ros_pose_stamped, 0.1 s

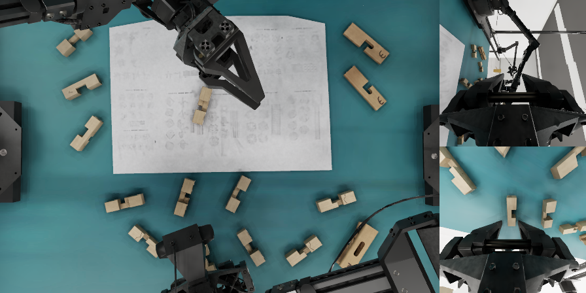R -229 22 17, -1 -1 -100, 35 -94 1, 40. L 76 -36 232, -70 -71 0, 1 0 100, 47. Camera -4 6 698, 2 0 -100, 1 -100 0
right_pose: {position: {x: -0.2294, y: 0.0215, z: 0.0172}, orientation: {x: 0.984, y: 0.179, z: -0.004, w: 0.004}}
right_gripper: {position: 0.0402}
left_pose: {position: {x: 0.0760, y: -0.0361, z: 0.2322}, orientation: {x: 0.654, y: -0.266, z: -0.273, w: 0.654}}
left_gripper: {position: 0.0473}

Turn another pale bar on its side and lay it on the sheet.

right_pose: {position: {x: -0.2279, y: 0.0205, z: 0.0161}, orientation: {x: 0.984, y: 0.179, z: -0.004, w: 0.006}}
right_gripper: {position: 0.0405}
left_pose: {position: {x: 0.0761, y: -0.0362, z: 0.2324}, orientation: {x: 0.653, y: -0.266, z: -0.272, w: 0.655}}
left_gripper: {position: 0.0480}
